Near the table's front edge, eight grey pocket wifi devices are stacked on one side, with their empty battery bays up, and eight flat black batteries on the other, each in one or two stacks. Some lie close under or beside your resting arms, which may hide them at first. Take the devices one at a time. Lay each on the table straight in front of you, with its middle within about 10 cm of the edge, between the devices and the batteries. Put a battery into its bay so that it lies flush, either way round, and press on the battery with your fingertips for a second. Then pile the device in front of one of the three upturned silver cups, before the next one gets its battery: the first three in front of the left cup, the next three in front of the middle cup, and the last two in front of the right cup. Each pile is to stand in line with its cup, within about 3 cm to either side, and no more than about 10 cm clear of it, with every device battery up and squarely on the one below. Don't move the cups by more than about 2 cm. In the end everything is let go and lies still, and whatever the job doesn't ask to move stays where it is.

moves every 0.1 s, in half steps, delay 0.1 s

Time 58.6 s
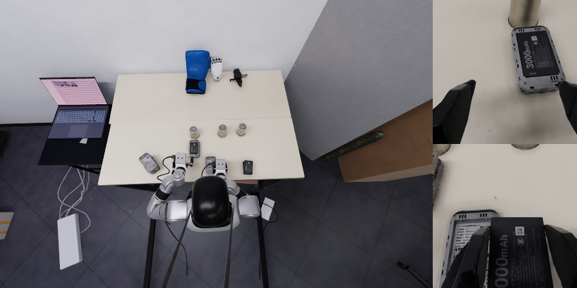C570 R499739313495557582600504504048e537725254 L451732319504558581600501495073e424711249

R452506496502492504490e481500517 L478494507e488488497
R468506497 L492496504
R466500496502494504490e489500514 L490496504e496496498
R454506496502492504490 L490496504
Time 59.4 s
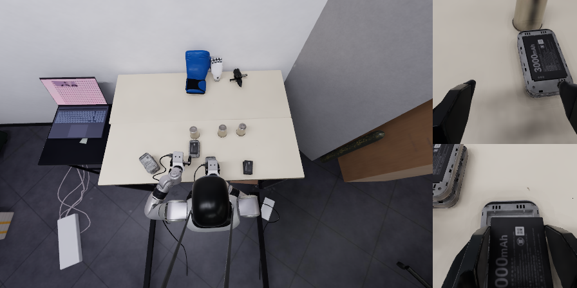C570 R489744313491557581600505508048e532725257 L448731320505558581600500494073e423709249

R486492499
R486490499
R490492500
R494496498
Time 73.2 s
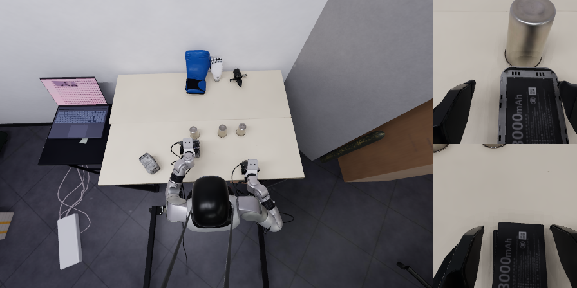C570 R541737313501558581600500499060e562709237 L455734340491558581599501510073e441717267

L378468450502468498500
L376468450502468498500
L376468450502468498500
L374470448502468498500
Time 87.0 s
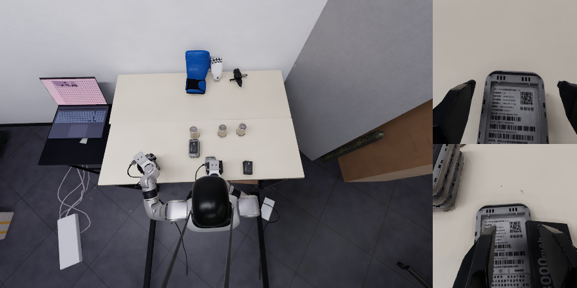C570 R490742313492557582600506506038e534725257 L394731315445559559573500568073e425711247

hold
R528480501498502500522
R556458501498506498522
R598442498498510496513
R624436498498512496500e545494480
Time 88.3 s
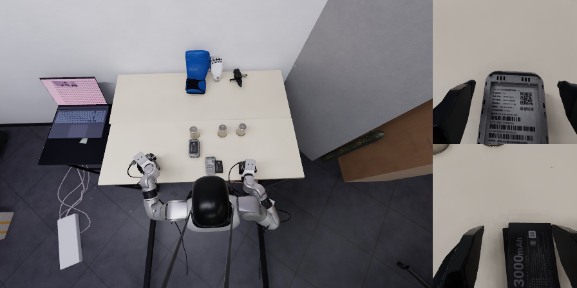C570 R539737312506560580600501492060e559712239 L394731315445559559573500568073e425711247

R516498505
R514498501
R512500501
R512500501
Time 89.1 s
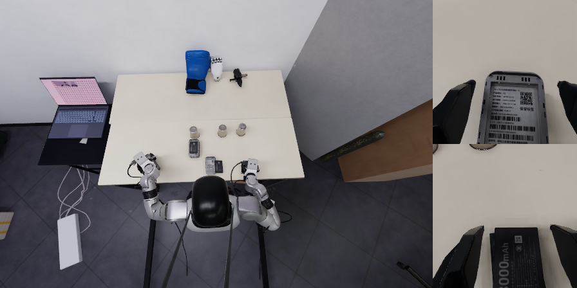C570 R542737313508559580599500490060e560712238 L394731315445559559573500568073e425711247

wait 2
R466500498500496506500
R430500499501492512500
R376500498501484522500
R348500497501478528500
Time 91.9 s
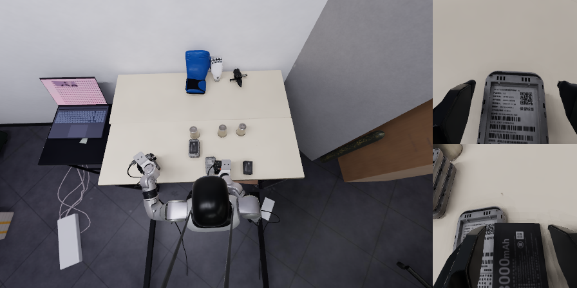C570 R499743314478555581596528508056e541723245 L394731315445559559573500568073e425711247

R496524500
R498514500
R500508498
R500506498
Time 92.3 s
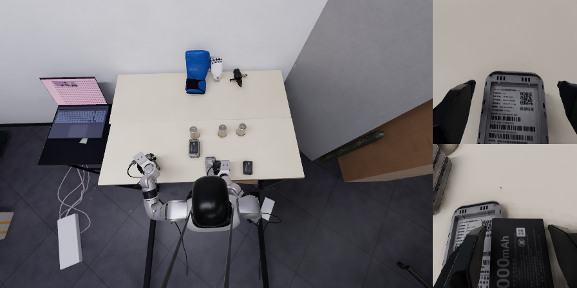C570 R499746314478554581596528508056e541724245 L394731315445559559573500568073e425711247

R500504498498500498482
R500506498498500498482
R500504498498500498490
R500504498498500500490
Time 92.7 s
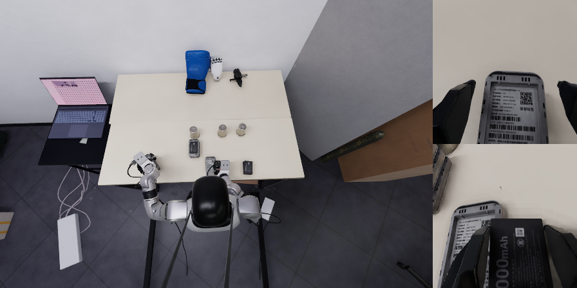C570 R499746314478554581596528507048e540724245 L394731315445559559573500568073e425711247

R500504498498500500490
R500486498
R502468498
R470450499501500486490
R470456505505502488490e467510533 Le500500500
R478476501504498492490e485504523 Le500500500
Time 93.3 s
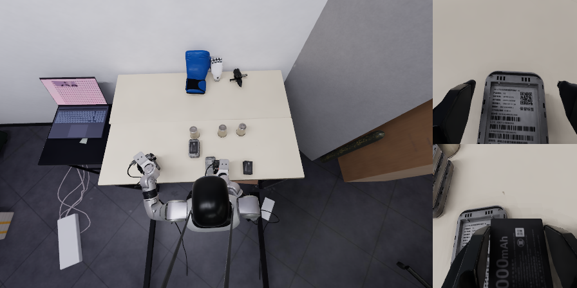C570 R496741314481556581597523507048e538724247 L394731315445559559573500568073e425711247

R502498496e513498513 Le500500500
R470474503503500488490
R466472502502502492490e468504535 Le500500500
R476484499e483500527 Le500500500
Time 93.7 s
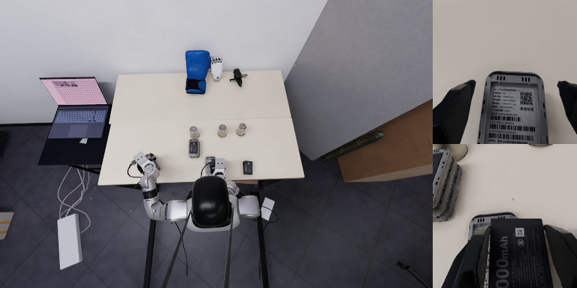C570 R493738314484555582598517507048e536725252 L394731315445559559573500568073e425711247

R502504496e513498515 Le500500500
R496498500e513498517 Le500500500
R478518495503500486490
R478518495503500486490e485500511 Le500500500
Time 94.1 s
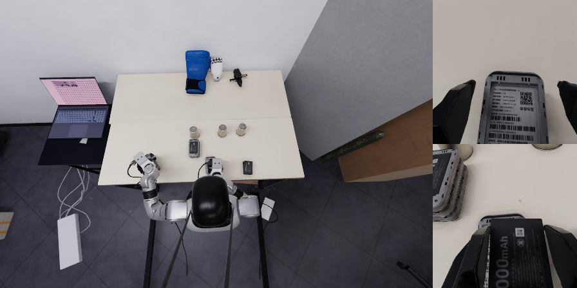C570 R491738314487556582599513507048e534725256 L394731315445559559573500568073e425711247

R488512497502500490490e495498514 Le500500500
R502500502e509498516 Le500500500
R502496502e511496519 Le500500500
R480518497503500486490
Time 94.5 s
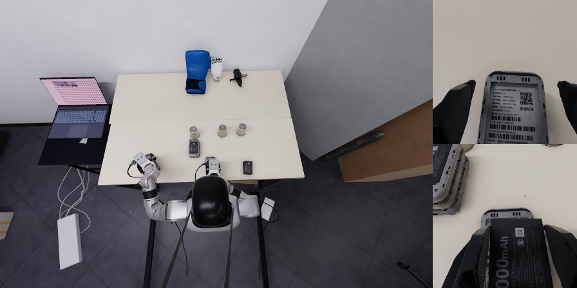C570 R489740313490556582599507508048e533725258 L394731315445559559573500568073e425711247

R482518497503502486490
R490514500503502488490
R506502504
R502496504
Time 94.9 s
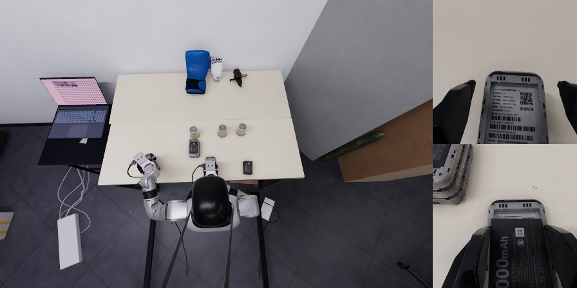C570 R487743312493557582600501508048e531725259 L394731315445559559573500568073e425711247

R502494504
R500494504
R500496504
hold
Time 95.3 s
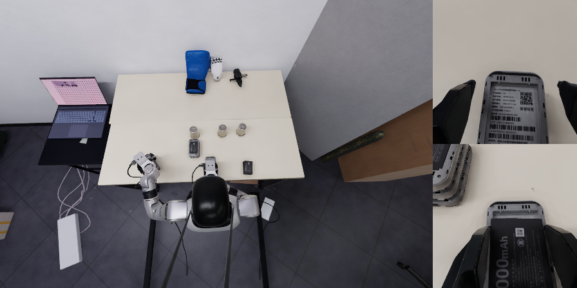C570 R487743313493557582600501507048e531725259 L394731315445559559573500568073e425711247

hold
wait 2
R495498518504500502490
R490496536508502502490
R493498528506502502490
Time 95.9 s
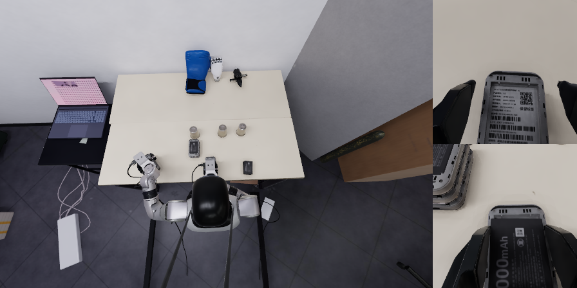C570 R486743314493555583600501508048e531725260 L394731315445559559573500568073e425711247

R499500514
R504504500
R508506496e499504478
R510506492e501504474
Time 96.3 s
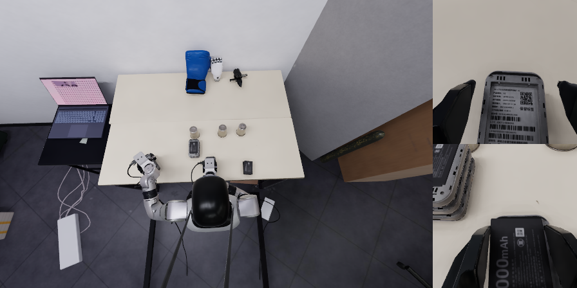C570 R485743316493554584600502507048e530724261 L394731315445559559573500568073e425711247

R508500496e505502488 Le500500500
R506496498
R506500494
R504504490
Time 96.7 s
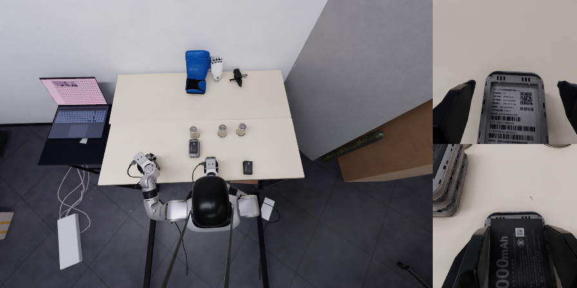C570 R487744316494554584600501506048e531725259 L394731315445559559573500568073e425711247

R502502492
R502502496
R500502496500500500514
R500502496500500500508
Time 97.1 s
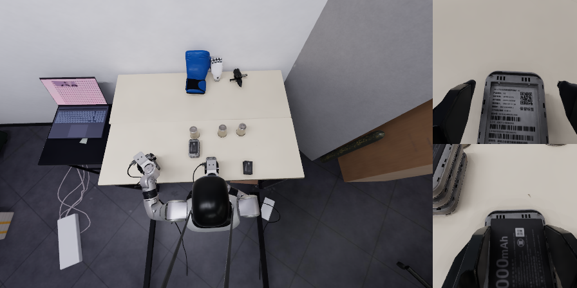C570 R488744315494553584600502506050e532725258 L394731315445559559573500568073e425711247

hold
hold
hold
hold
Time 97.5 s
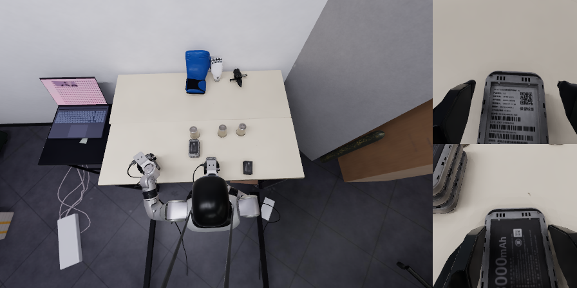C570 R488744315494553584600502506056e532725258 L394731315445559559573500568073e425711247

hold
R500500500500500500467e504500504 Le500500500
R498498494492498498467
R497498488484498493480
R496502490486496495500
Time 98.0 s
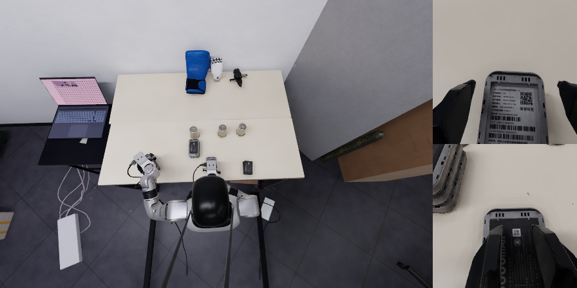C570 R488744314494555583600501507025e532725259 L394731315445559559573500568073e425711247

R500506496494498498500
R502512500
R500516500
R502518502
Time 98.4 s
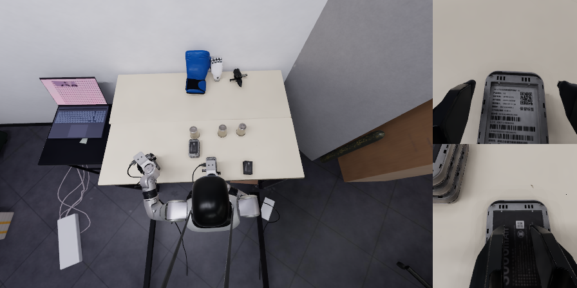C570 R487745313494558581600500508023e531725259 L394731315445559559573500568073e425711247

R500516500
R502516498
R502514496496500496500
R504514496496500496500
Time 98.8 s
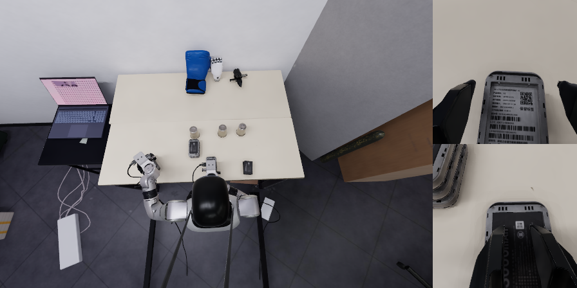C570 R487745314494556582600501507023e531725259 L394731315445559559573500568073e425711247

R504514494496500494500
R504514494496498496500
R504514494494498496500
R504514494494500496500
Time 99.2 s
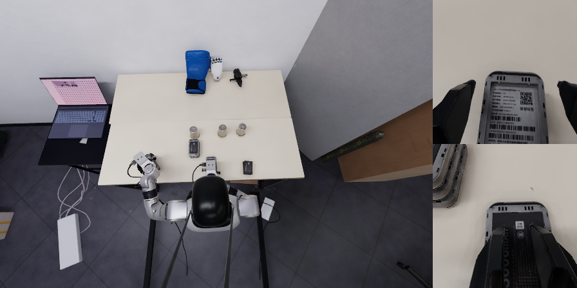C570 R487745314494556583600501507023e531725259 L394731315445559559573500568073e425711247

R504514494494500496500
R502514494494498496500
R502514494494498496500
R502514494494498496500
R502512494
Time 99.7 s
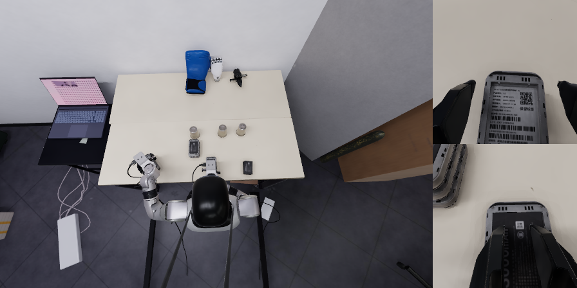C570 R487745314494556582600501507023e531725259 L394731315445559559573500568073e425711247

R502512494
R502512494
R502512494
R502512494
R502512494
R502512494
R502500506
R501488516496500496500
R503490514496502498540
R504492510500504500540
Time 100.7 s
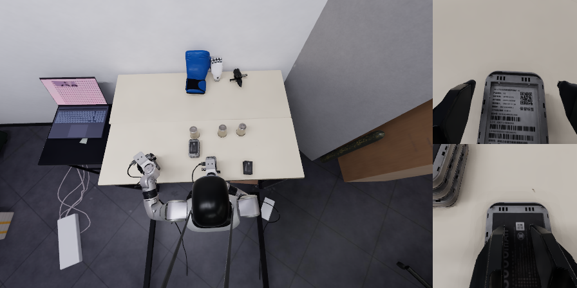C570 R487745315494558581600498508030e530725260 L394731315445559559573500568073e425711247

R502494506502502502537
R498494504502502502518
R498494504502502502507
R498494504
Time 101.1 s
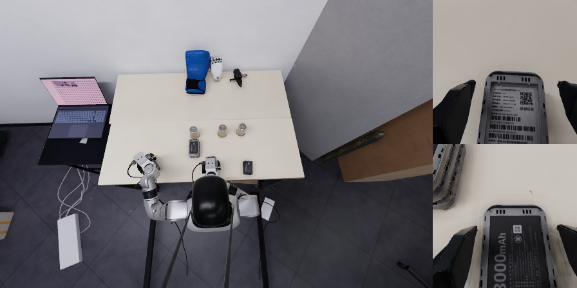C570 R487745315495559581600498508073e530725261 L394731315445559559573500568073e425711247

R500496504
hold
R500514502
R500532500
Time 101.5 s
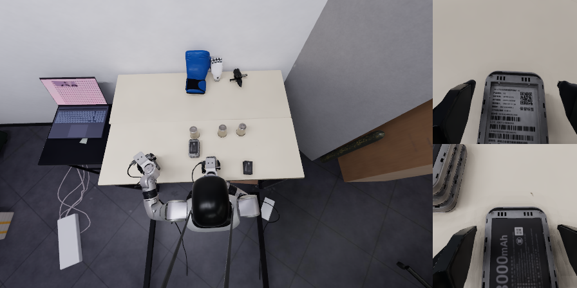C570 R487745316495558581600499507073e530725261 L394731315445559559573500568073e425711247

R500526500
R502514500
R500502500502498500479
R500502498500498500479e498502490
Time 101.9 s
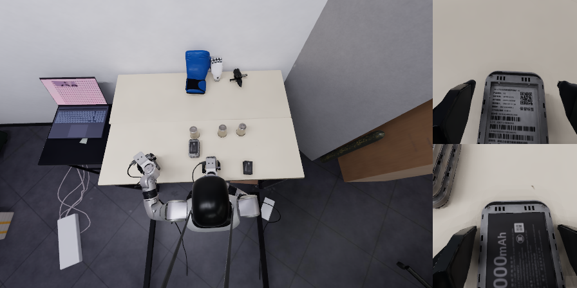C570 R488748316495559581600500506069e530725260 L394731315445559559573500568073e425711247

R500502498500498498488e496502490
R500502498500498498490
R500502498500498498490
R502502498500500500490
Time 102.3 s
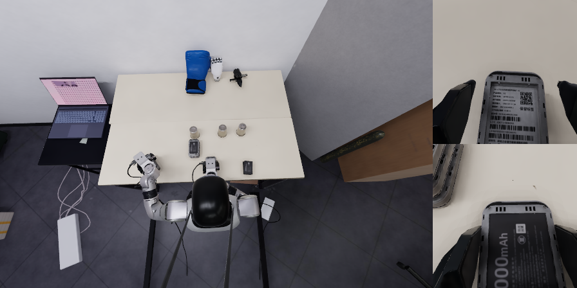C570 R487748316495558581600500507063e530725259 L394731315445559559573500568073e425711247

R502484498
R502466498
R515468521
R524480543
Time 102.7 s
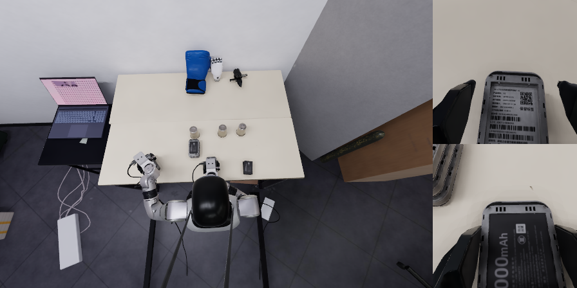C570 R488746316495559581600498507063e530725260 L394731315445559559573500568073e425711247

R547494570500504502490
R558500585
R566504593
R568504593500506504490e524484539
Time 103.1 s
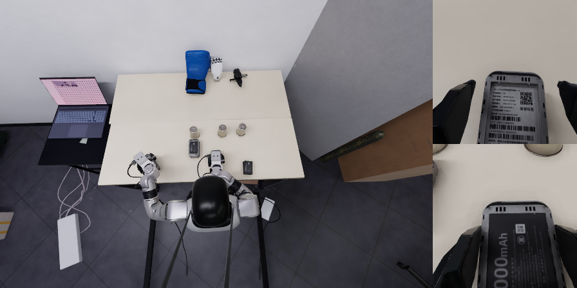C570 R496745327496559581600497507063e534723266 L394731315445559559573500568073e425711247

R551502574500506504490e513486531
R540498554500506504490
R525494533
R511492519
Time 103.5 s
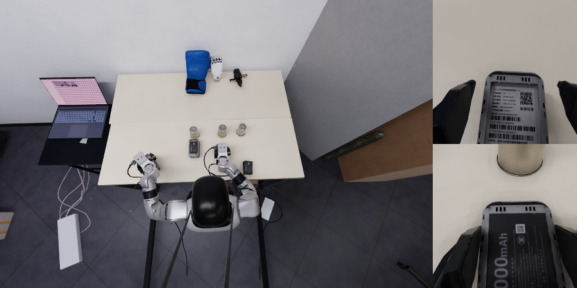C570 R504747338497560580600498505063e537721271 L394731315445559559573500568073e425711247

R503490512
R500488510
R500488510
R502492506
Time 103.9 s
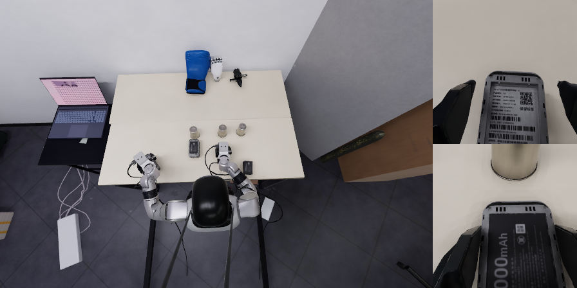C570 R505747339497560580600498505063e537721271 L394731315445559559573500568073e425711247

R502496504
R500496502
hold
hold
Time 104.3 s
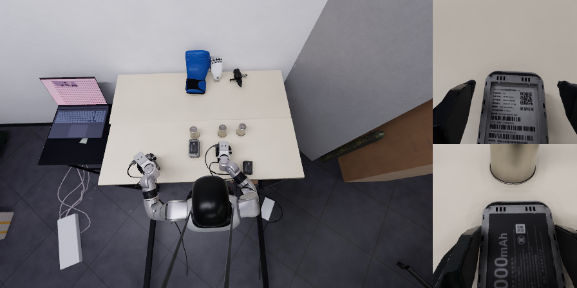C570 R505746340497559581600499504063e537720272 L394731315445559559573500568073e425711246

hold
R499502520
R500504540
R503514530 L502506498500510502500
R504522510 L502512498502518504500
R504520498 L500524498502514506500
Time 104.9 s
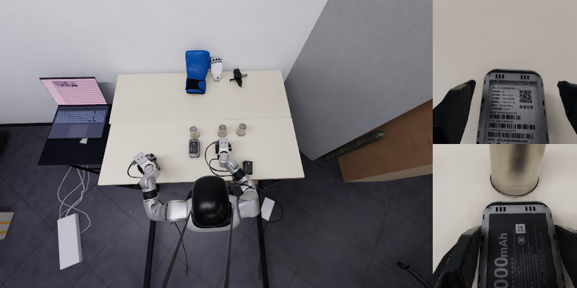C570 R505747345497559581600500504063e536719275 L394732314447559561576500565073e425711246

R502518496 L500534502502506504500
R500512496 L498526502
R500508498 L498516500
R500508496498498496514 L498504500
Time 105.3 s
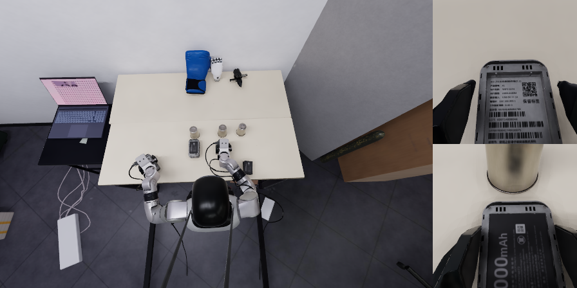C570 R505748345497559581600500503063e536719274 L394737314449557564578501562073e425711243

R500508496498498496511
R500508496498498496507 L498502500500500500479
R500506496 L498502500500500500480
R500506496 L498502498500500500489
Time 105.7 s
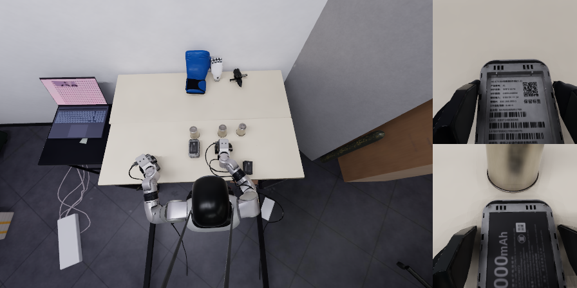C570 R505749345497559581600500504073e536719274 L394737314449557564579501562064e425711243

R500504498 L500500498500500500490
L500500498500500500490
L500502498500500500490
R500480498 L500474498
R500460498 L500446498
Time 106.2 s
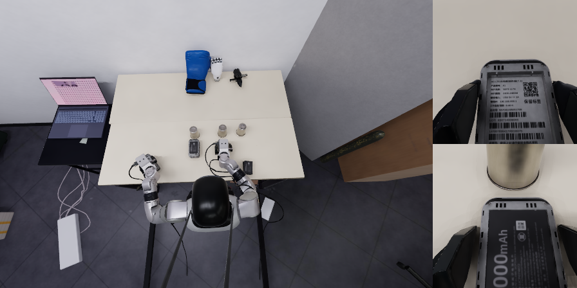C570 R505749344498559581600498504073e537719274 L394737314449557564578501562063e425711242

R519452483500500502487 L545452486500512498490
R542456466500500504487 L589470476502526498490
R573462439502500502493 L633496478502536498490
R588460422 L653504491504540498490
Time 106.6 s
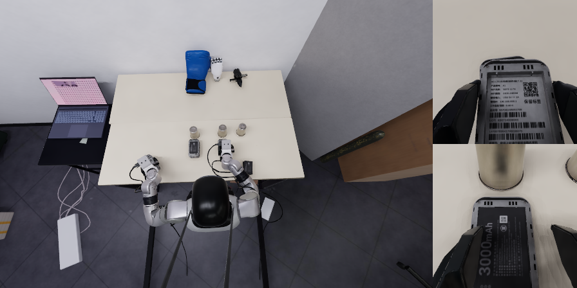C570 R511744340498560580600497504061e541719271 L402732310454558567583502556063e426711239

R596458414504506504500 L664510501504544498490
R594454416506510506500 L666516499502544500490
R596464418506516506500 L664520499500544502490
R600472418508520504500e546460378 L666522497500544500490
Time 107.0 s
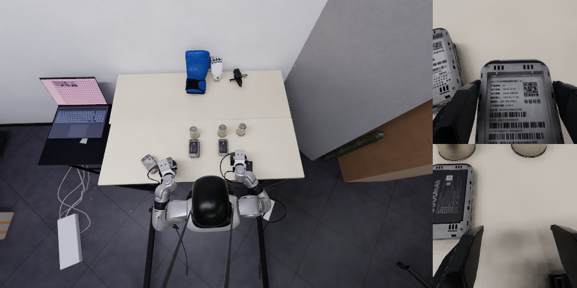C570 R529740323502562579600497499061e554717254 L430734310473558577594500534063e432716235

R575484443508516504500 L668524500500542500490
R553490468512512503500 L670524500500540500490
R528492493510506500500 L670526500500528500490
R516494499506504498500e505490486 L612520495498514502490e543520528
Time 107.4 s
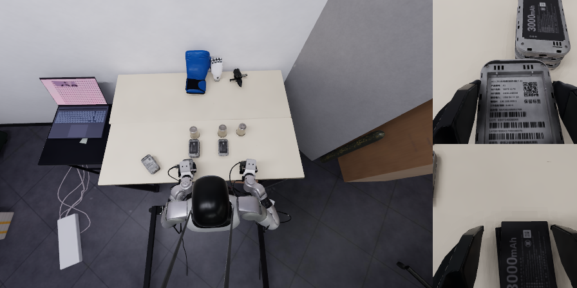C570 R541740312507561579600500491061e559712238 L458738310490558581599500512063e440721238

R506492504 L612518497500508502490
R506498498e504494498 L572512495e531510521
R504500496e502496498 L552506496e517506517
R504500496e502496496 L516500495e489498512
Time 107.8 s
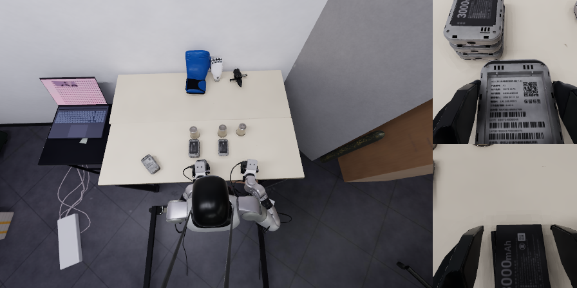C570 R542739313508559581599500490061e560711237 L474741310493558581600501508063e448724243

Re502498498 L516498497e487498515
Re502498498 L518500495498504496490e487498513
Re502498498 L516500497498504496490e489498516
L564512509
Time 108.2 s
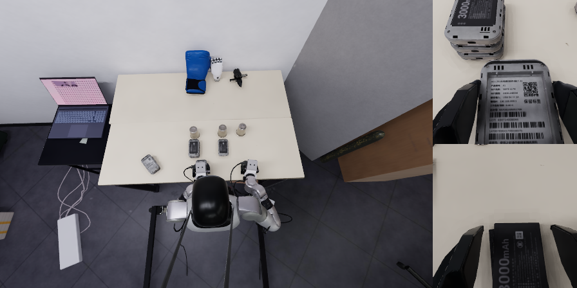C570 R542739312509559580599500490061e560711237 L474741310492557582600502508063e447724245

Re502498500 L558514511e531506529
Re502498500 L536510506e515502525
Re500500500 L498504500e483496517
Re500500500 Le483496517
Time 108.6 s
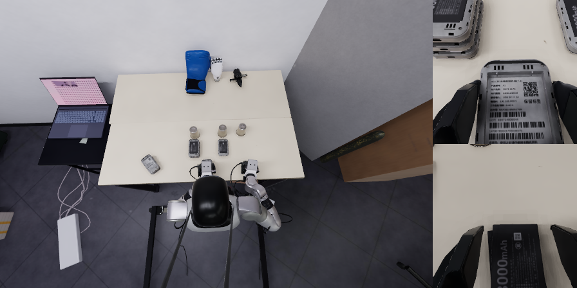C570 R543738312509558581599499489061e560711237 L481743311493558581600501507063e450724249

Re500500500 Le485496517
L552514510
L545520528
L520522541
